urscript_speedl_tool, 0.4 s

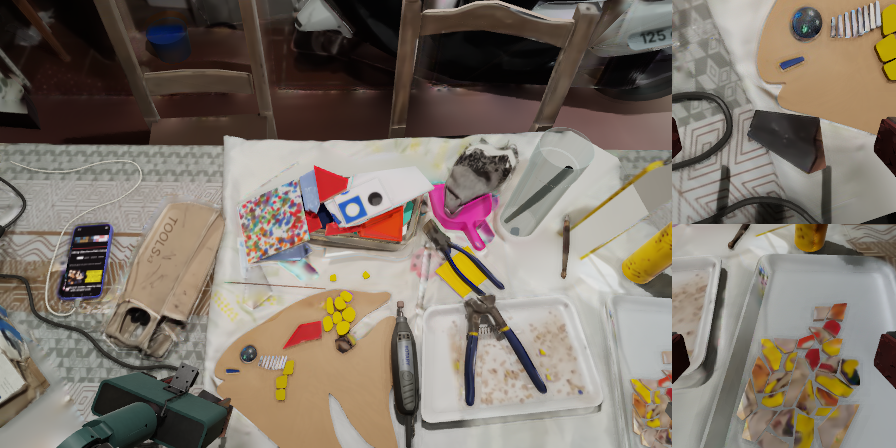R 529 722 89, 2 61 79, 100 0 -3, 86. L -228 746 123, 12 93 35, 94 1 -35, 86. Camera 848, -1 87 50, 100 2 0

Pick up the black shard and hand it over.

speedl(in_tool([0.000, 0.000, 0.000, 0.00, 0.00, 0.00]), a=5) # right
rq_move(0) # right
speedl(in_tool([-0.024, 0.026, 0.060, -0.12, -0.74, 0.53]), a=5) # left
rq_move(0) # left
